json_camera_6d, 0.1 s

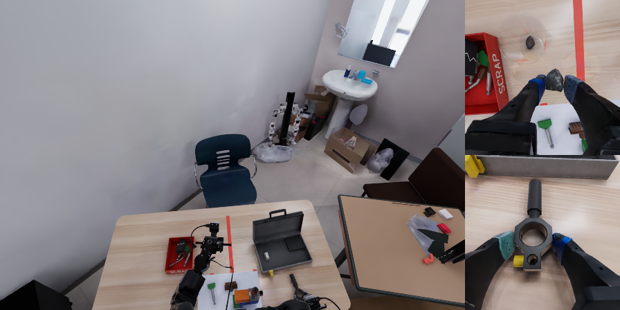R 318 662 1089, -22 -29 93, 97 -19 17, 42. L -85 438 1142, 2 33 94, 100 4 -4, 22. Camera 1256, -1 -70 -71
{"right": {"position": [0.318, 0.662, 1.089], "rotation": [-0.124, -0.939, -0.320, 0.968, -0.185, 0.170], "gripper": 0.042}, "left": {"position": [-0.085, 0.438, 1.142], "rotation": [0.052, -0.944, 0.325, 0.998, 0.041, -0.040], "gripper": 0.022}}

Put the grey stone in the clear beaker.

{"right": {"position": [0.318, 0.662, 1.089], "rotation": [-0.124, -0.940, -0.318, 0.968, -0.186, 0.169], "gripper": 0.029}, "left": {"position": [-0.119, 0.416, 1.173], "rotation": [0.028, -0.964, 0.265, 0.999, 0.022, -0.026], "gripper": 0.012}}
